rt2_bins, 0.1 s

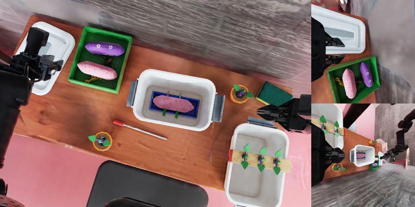R 396 -224 225, -2 74 -67, 100 4 1, 0. L 415 440 53, 49 -8 -87, -17 -98 0, 28. Camera 203 27 1049, 17 5 -99, 27 -96 0

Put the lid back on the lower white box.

0 128 128 128 128 128 128 255 128 128 124 128 128 128 187
